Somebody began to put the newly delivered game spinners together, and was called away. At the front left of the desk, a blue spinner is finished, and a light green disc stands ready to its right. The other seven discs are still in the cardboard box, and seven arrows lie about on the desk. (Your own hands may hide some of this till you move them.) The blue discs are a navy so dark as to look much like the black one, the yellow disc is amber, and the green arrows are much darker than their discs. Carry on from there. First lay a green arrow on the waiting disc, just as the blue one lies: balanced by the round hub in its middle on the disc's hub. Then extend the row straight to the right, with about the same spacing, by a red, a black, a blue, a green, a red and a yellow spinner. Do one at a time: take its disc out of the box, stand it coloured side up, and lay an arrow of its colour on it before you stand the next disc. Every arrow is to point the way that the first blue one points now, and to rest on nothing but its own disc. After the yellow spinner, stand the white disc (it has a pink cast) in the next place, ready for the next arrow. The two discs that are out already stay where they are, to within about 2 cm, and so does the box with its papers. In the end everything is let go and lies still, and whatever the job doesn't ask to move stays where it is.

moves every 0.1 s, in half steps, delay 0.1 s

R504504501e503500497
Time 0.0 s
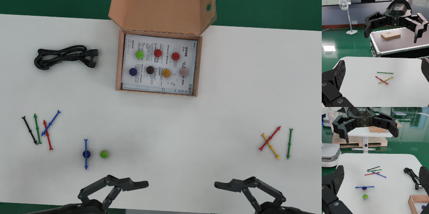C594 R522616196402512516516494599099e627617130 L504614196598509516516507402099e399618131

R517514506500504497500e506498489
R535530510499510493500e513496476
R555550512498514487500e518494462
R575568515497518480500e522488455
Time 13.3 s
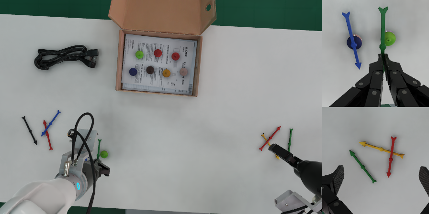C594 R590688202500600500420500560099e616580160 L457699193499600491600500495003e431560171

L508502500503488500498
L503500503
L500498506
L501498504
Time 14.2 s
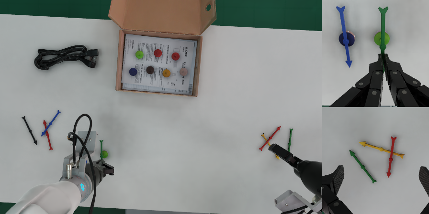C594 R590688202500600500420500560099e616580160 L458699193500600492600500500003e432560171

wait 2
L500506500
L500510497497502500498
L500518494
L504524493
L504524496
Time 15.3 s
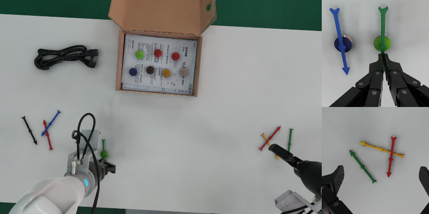C594 R590688202500600500420500560099e616580160 L458705192500600491600500499003e432564173

hold
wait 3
L501502499500500500514
L501500499500500500508
L500500500500500500517
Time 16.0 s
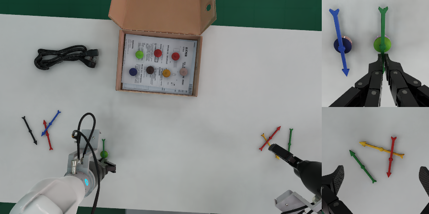C594 R590688202500600500420500560099e616580160 L458705192500600491600500499008e433564173

L500500500500500500512
L501488504500500500508
L503474506503500500500
L522456538511504500500
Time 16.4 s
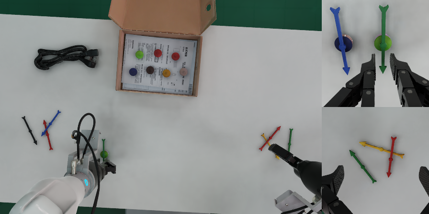C594 R590688202500600500420500560099e616580160 L458703192499600491600501499021e433562173

L537444565518508498500
L556444597527512498500
L565452614530514498500
L573464622531518497508
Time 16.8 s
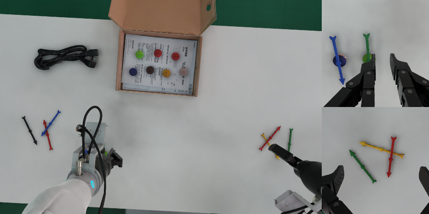C594 R590688202500600500420500560099e616580160 L467694209500600507600500492021e438556172

L573472622534516497508
L573478620535516495510
L572482618534518494506
L570486617534518494507
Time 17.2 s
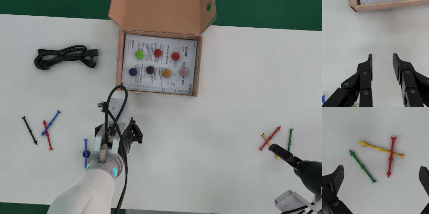C594 R590688202500600500420500560099e616580160 L482689234506595530598500482031e446554174

L569492615535516493505
L564496597531516494500
L556498577527516496500
L539500552517512497500
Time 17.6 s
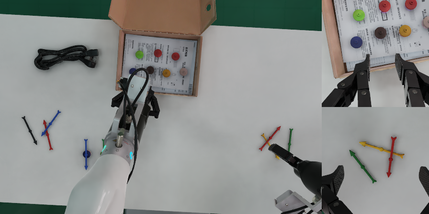C594 R590688202500600500420500560099e616580160 L494687255513585550597500475035e452557175

L526502531510510498500
L510502515e486520506
L504502504e486514503
hold
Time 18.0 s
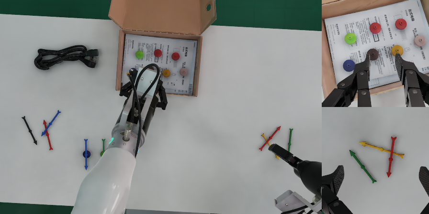C594 R590688202500600500420500560099e616580160 L497687259516583553595500470035e453560177

hold
hold
hold
L502504510
L504508518
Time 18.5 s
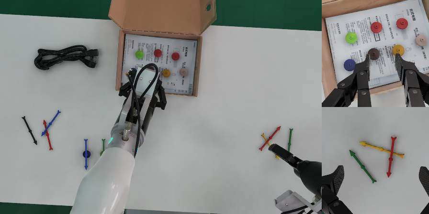C594 R590688202500600500420500560099e616580160 L497687259516583553595501470035e452561177

L513524538
L517538554
L520544554
L519548547496496496500
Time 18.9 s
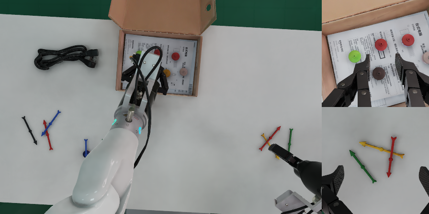C594 R590688202500600500420500560099e616580160 L499691272516582554595502469035e455571179

L513538530
L511532511
L508518500
L506508497
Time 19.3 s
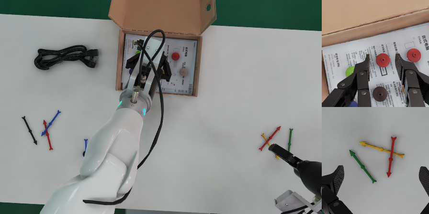C594 R590688202500600500420500560099e616580160 L500696277516583554596500470035e458581180

L504504496
L503502497
L503502497
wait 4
R501506507499500501460 L501506501
R503514514499502501460 L503510506
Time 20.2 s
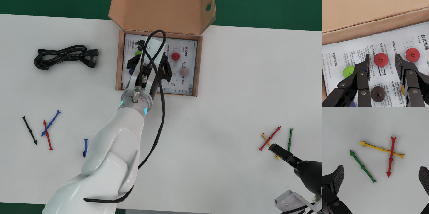C594 R591688202500600500420500560090e615580161 L501697277517583553595500470035e458583180

R503530531496504504460 L504524507
R506542545494504506460e456504536 L503536506
R503546548493506504466e442506542 L503540500
R499540550496506504479 L503536497
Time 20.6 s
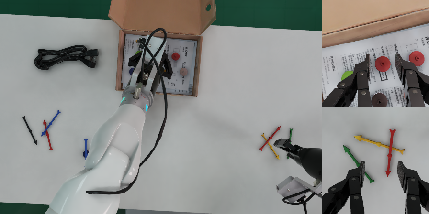C594 R593695209498600496422501562032e609582166 L501702278516583553595500470035e460588179

R493530535497504503493 L503524497
R493524518 L503516497
R492510509 L501506501
R494504503
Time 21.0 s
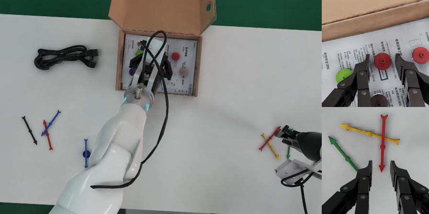C594 R593699214497600495423501563025e600585171 L501705278516583553595500470035e462592179

hold
hold
hold
L500498500501500501464
L500498500501500501464
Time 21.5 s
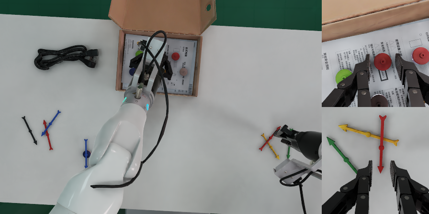C594 R593700214496600495423501563025e600585171 L501706278516583553596500471025e462592179

L499498501501502501475
L499498501500500500478
L499500501500500500478
L499502499500500500478
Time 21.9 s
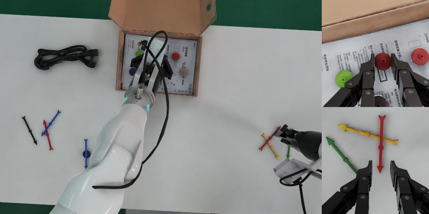C594 R592700214496600495423500563025e600585171 L501705278516583554595501470023e461591179

L500490497
L497476497
L489446486500508500490
L481428468501516501490
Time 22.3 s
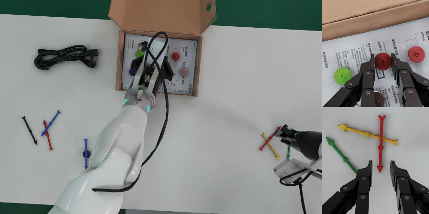C594 R592700214496600495423500563025e600585171 L503702274518584552595500467023e456585179

L463426444501526501490
L453436423504536501490
L443458410501538499490
L441474406501540499490
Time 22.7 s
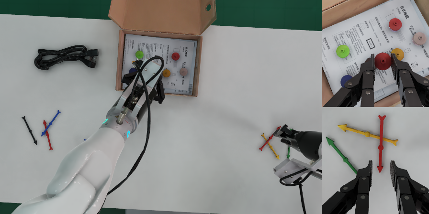C594 R592700214496600495423500563025e600585171 L498692260528584547585501447023e440573176

L443490399499536496490
L442502390497536497490
L442512387496536496490
L445520385496538496490
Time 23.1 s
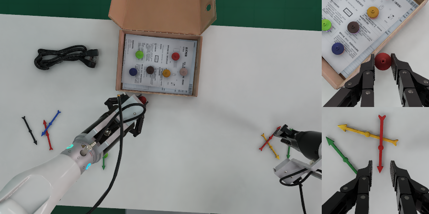C594 R592700214496600495423500563025e600585171 L489690236543583535560502420023e413577163

L445530382496536499490
L448536379497538500490
L454540382499538499490
L452546386496536499490
